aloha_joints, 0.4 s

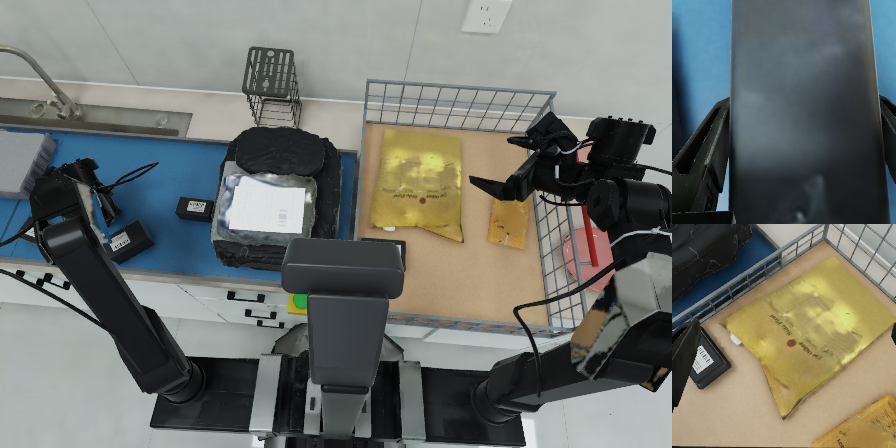R joints -8 85 -88 38 46 -35, 357 -255 350, 58 64 -50, 74 -67 -1, 106. L joints 33 117 -55 -24 17 -24, 359 633 93, 35 67 -65, 88 -47 0, 73. Camera -41 2 936, 41 3 -91, 6 -100 0
[0.576, 2.035, -0.957, -0.413, 0.302, -0.424, 0.69, -0.134, 1.479, -1.539, 0.665, 0.795, -0.607, 1.00]

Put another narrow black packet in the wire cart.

[0.488, 1.810, -1.101, -0.029, 0.254, -0.327, 0.30, -0.134, 1.479, -1.539, 0.665, 0.795, -0.607, 1.00]
